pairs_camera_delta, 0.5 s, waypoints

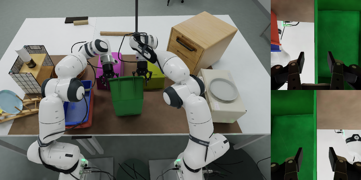R 47 -37 1102, 0 99 11, 100 -1 2, 51. L -170 -17 1096, 17 98 -12, 98 -16 10, 49. Camera 1078, 0 -56 -83

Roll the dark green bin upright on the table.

R: position x=-1 y=+28 z=+3 rotation rx=-0.1 ry=-0.1 rz=+0.3 grip=-1 | L: position x=+4 y=+28 z=-3 rotation rx=-0.2 ry=+0.0 rz=-0.2 grip=+1
